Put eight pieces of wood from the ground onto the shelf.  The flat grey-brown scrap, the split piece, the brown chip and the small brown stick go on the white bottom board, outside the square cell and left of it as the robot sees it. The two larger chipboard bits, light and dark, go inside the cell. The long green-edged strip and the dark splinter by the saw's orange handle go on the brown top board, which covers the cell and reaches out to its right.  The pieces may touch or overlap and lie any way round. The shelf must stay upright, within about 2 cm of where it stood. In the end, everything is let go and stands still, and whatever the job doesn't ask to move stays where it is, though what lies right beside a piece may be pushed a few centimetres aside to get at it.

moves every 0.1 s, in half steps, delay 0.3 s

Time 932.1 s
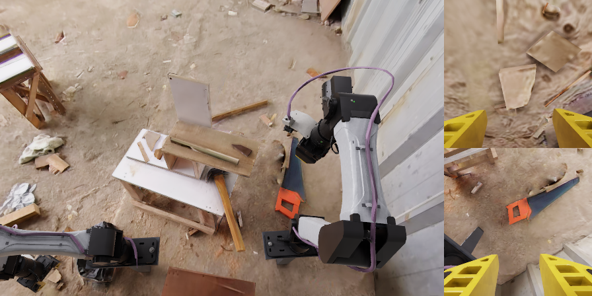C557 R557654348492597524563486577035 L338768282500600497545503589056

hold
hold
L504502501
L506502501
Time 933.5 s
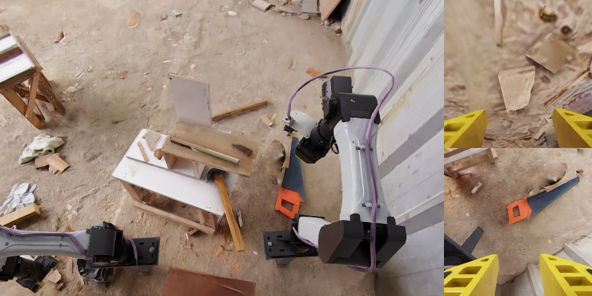C557 R557654348492597524563486577035 L338768282500600499546501589056

L493542497499496504500
L487532497499496504500
L483516496499496506500
L483506496499496506500
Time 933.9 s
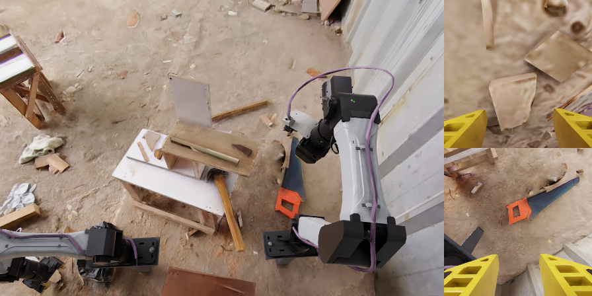C557 R557654348492597524563486577035 L340777282503600499546499589056

L487500497499496506500
L489498498499496504500
L491498498499496504500
L491498498
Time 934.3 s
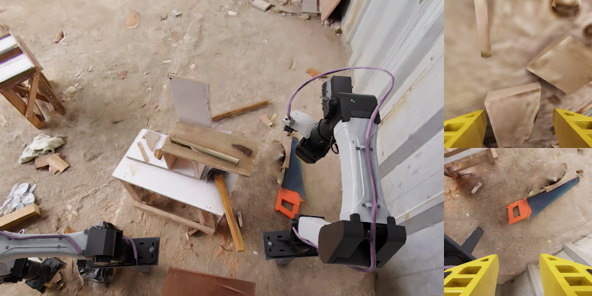C557 R557654348492597524563486577035 L339779282502600499546500589056

L491498498
L493498497
L496498499
hold
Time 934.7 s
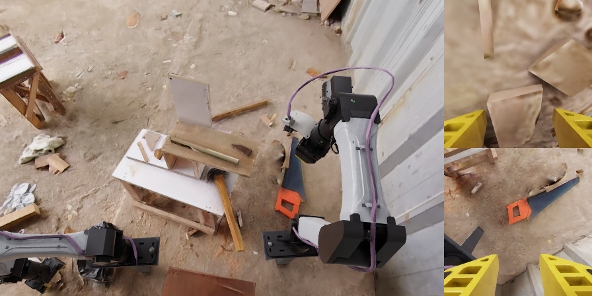C557 R557654348492597524563486577035 L338779282501600499545500589056

hold
hold
hold
L500500498500500500468
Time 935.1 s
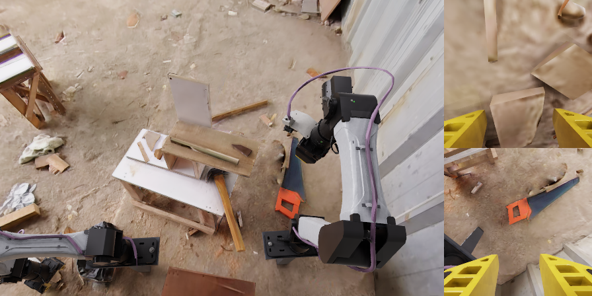C557 R557654348492597524563486577035 L338779282500600499544501590056

L500500498500500500468
L500500500500500500481
L500500500500500500488
L500500500500502500488
L500500500500502500488
